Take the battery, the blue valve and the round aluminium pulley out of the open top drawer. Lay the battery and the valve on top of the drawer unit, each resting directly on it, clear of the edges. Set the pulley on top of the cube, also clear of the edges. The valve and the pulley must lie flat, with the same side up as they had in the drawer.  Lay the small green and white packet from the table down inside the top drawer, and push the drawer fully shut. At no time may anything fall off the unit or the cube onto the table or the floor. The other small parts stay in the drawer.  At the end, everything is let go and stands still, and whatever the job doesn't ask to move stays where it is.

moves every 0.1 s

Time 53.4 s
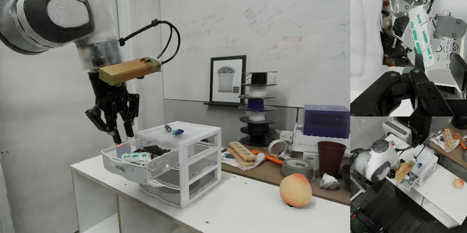C511 R467538377514598515438520424036e393421284

R468495428505499498500
R470498430505499497500
R475507446505499498500
R481515461504498499500
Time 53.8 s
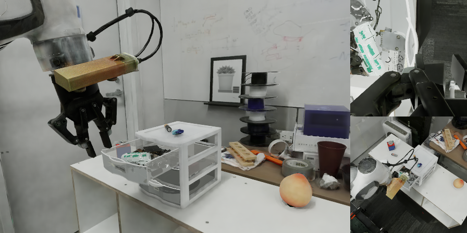C511 R460538359516597517438523425036e380420271

R489528480503498500500
R496538494503498500500
R500536503
R503532507
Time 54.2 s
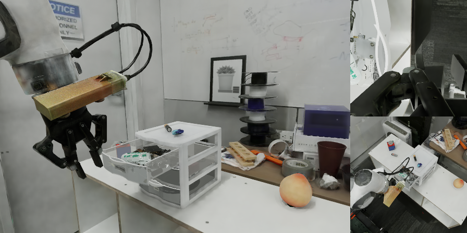C511 R457548353518596519439527425036e380420270

R504521508
R505512508
R505505507
R505501507
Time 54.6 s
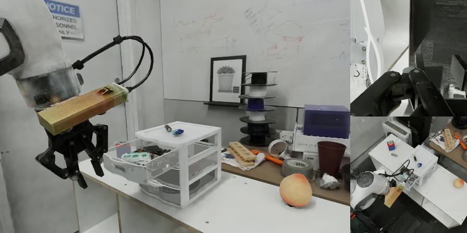C511 R457552353518596519439526425036e384420273

R505500507
R505500507
R504500506
R503501505
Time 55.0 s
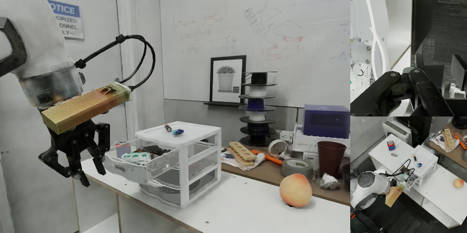C511 R458552354517596521439527425036e384420274

R502502503
R500501501
R500501500
hold
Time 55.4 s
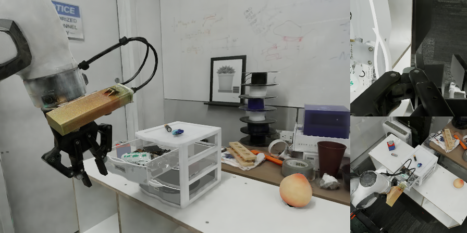C511 R458552355516596520440526425036e385420275

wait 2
R504498505
R509498511
R516498522
R522500530
